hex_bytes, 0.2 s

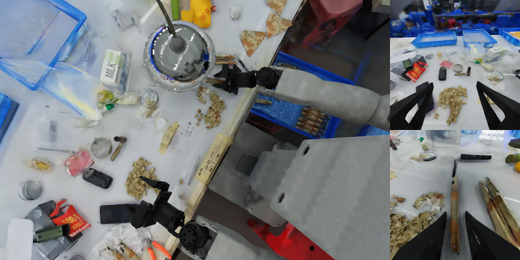R 84 849 270, -80 57 16, 19 0 98, 38. L -178 638 -134, -83 35 44, 48 3 88, 89. Camera 868, 0 100 8, 100 0 0

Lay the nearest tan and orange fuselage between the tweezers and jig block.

80180B7FD7FB7FB7FAE7480080080080080080003B
